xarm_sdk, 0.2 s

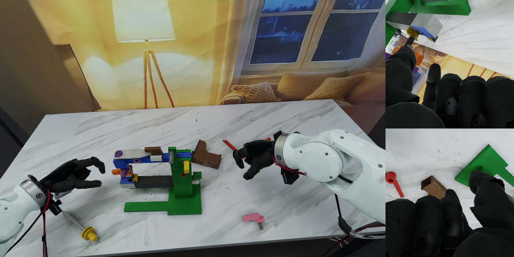R 423 -159 189, -22 57 -79, -98 -11 19, 28, tips 13 -126 203, 25 -150 200, -1 -111 118, 8 -116 107, 22 -114 97. L 442 276 154, -1 -93 -38, 100 1 -5, 28, tips -14 137 198, -4 163 190, -10 125 107, -2 127 93, 8 125 80. Camera 77 -4 704, 72 -1 -70, -4 -100 -2
right.set_servo_cartesian([422.5, -159.2, 188.8, 166.5, 35.7, -91.3])
right.set_gripper_position(262)
right.move_thumb(13.4, -126.1, 203.0)
right.move_index(25.0, -150.1, 200.2)
right.move_middle(-0.9, -111.5, 118.3)
right.move_ring(7.6, -115.8, 107.2)
right.move_little(22.1, -113.6, 96.5)
left.set_servo_cartesian([442.3, 276.1, 153.6, -171.8, 67.5, 98.0])
left.set_gripper_position(263)
left.move_thumb(-13.9, 137.2, 198.0)
left.move_index(-3.8, 162.9, 190.5)
left.move_middle(-10.5, 125.1, 107.2)
left.move_ring(-1.6, 126.9, 92.6)
left.move_little(8.3, 124.8, 80.4)

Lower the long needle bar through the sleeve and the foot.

right.set_servo_cartesian([416.6, -167.3, 167.7, 160.6, 28.7, -97.5])
right.set_gripper_position(249)
right.move_index(24.9, -150.6, 200.5)
left.set_servo_cartesian([424.9, 282.9, 146.4, -178.4, 59.2, 88.2])
left.set_gripper_position(289)
left.move_thumb(-13.7, 137.4, 197.9)
left.move_index(-3.7, 162.7, 190.3)
left.move_little(8.3, 124.8, 80.3)
